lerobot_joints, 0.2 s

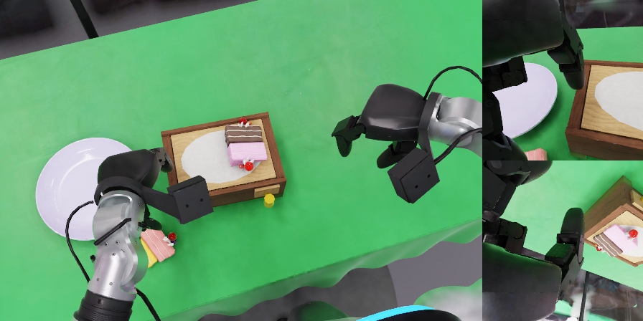R joints -36 -82 44 13 -4 -43 9, 262 -210 176, -1 12 -99, 59 80 9, 44, tips 13 54 133, 12 106 128, -32 41 64. L joints -26 38 -27 -8 37 25 -30, 322 101 122, -9 -18 -98, -91 42 1, 82, tips -3 -36 123, -3 -134 133, -39 -44 57. Camera 72 59 771, 38 -13 -92, -34 -94 0
{"right_j1.pos": -36.2, "right_j2.pos": -81.8, "right_j3.pos": 43.9, "right_j4.pos": 12.6, "right_j5.pos": -4.5, "right_j6.pos": -43.3, "right_j7.pos": 9.3, "right_grip.pos": 45, "right_thumb_x.pos": 13.0, "right_thumb_y.pos": 53.7, "right_thumb_z.pos": 132.7, "right_index_x.pos": 11.9, "right_index_y.pos": 106.0, "right_index_z.pos": 127.8, "right_middle_x.pos": -31.8, "right_middle_y.pos": 41.4, "right_middle_z.pos": 64.1, "left_j1.pos": -25.7, "left_j2.pos": 38.5, "left_j3.pos": -26.9, "left_j4.pos": -7.9, "left_j5.pos": 37.4, "left_j6.pos": 25.5, "left_j7.pos": -30.5, "left_grip.pos": 87, "left_thumb_x.pos": -3.2, "left_thumb_y.pos": -35.8, "left_thumb_z.pos": 123.2, "left_index_x.pos": -2.7, "left_index_y.pos": -133.7, "left_index_z.pos": 132.8, "left_middle_x.pos": -39.0, "left_middle_y.pos": -43.6, "left_middle_z.pos": 56.9}

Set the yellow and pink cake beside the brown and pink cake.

{"right_j1.pos": -36.2, "right_j2.pos": -81.8, "right_j3.pos": 43.9, "right_j4.pos": 12.6, "right_j5.pos": -4.5, "right_j6.pos": -43.3, "right_j7.pos": 9.3, "right_grip.pos": 52, "right_thumb_x.pos": 13.1, "right_thumb_y.pos": 54.1, "right_thumb_z.pos": 132.7, "right_index_x.pos": 11.9, "right_index_y.pos": 105.7, "right_index_z.pos": 127.7, "right_middle_x.pos": -31.8, "right_middle_y.pos": 41.4, "right_middle_z.pos": 64.0, "left_j1.pos": -21.0, "left_j2.pos": 44.0, "left_j3.pos": -22.2, "left_j4.pos": -6.9, "left_j5.pos": 32.4, "left_j6.pos": 14.5, "left_j7.pos": -26.1, "left_grip.pos": 96, "left_thumb_x.pos": -3.2, "left_thumb_y.pos": -35.8, "left_thumb_z.pos": 123.2, "left_index_x.pos": -2.7, "left_index_y.pos": -133.7, "left_index_z.pos": 132.8, "left_middle_x.pos": -39.0, "left_middle_y.pos": -43.6, "left_middle_z.pos": 56.8}
